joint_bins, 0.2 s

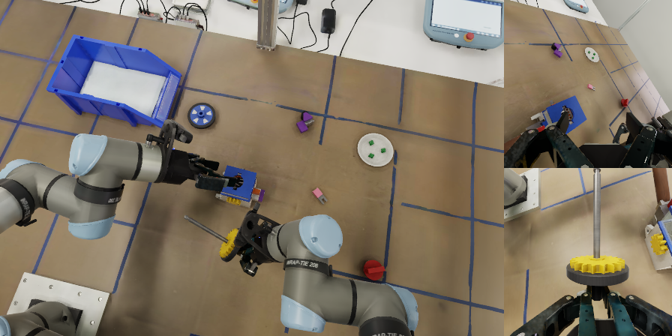R joints 94 -97 137 -125 -62 -74, 306 -90 117, -13 46 -88, 96 -17 -23, 19. L joints -98 -95 -127 -20 44 4, 460 -17 237, 23 -76 -61, -49 -63 60, 88. Camera 256 -122 972, 30 7 -95, 22 -98 0

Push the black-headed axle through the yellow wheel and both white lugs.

136 131 131 115 127 167 1 128 128 128 128 128 128 255
